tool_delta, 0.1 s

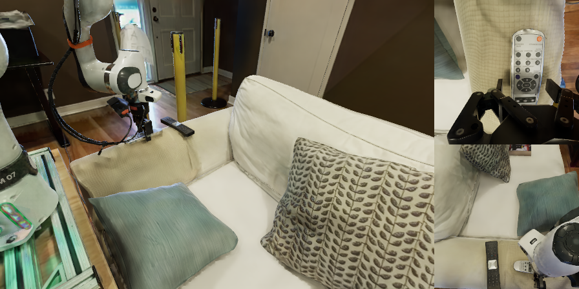R -290 494 780, 0 100 0, -64 0 77, 72. Camera 843, 3 56 83, 100 -5 0

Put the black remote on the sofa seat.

R498499477500500500501
